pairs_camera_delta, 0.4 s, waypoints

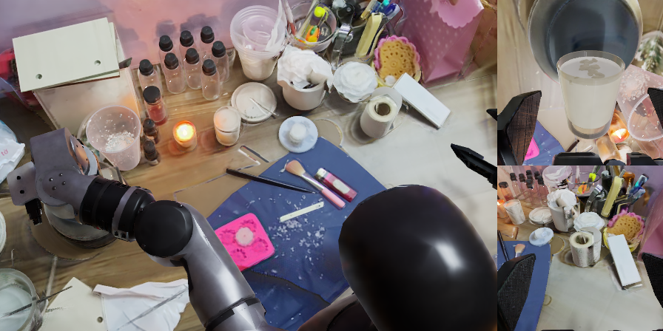R 333 -50 908, -67 -51 54, 73 -60 33, 82. L -241 26 920, -3 23 97, -33 -92 20, 82. Camera 987, 0 -41 -91

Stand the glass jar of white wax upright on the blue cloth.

R: position x=+0 y=+0 z=+0 | L: position x=+2 y=+6 z=+18 rotation rx=+0.5 ry=+1.0 rz=-0.3 grip=-9
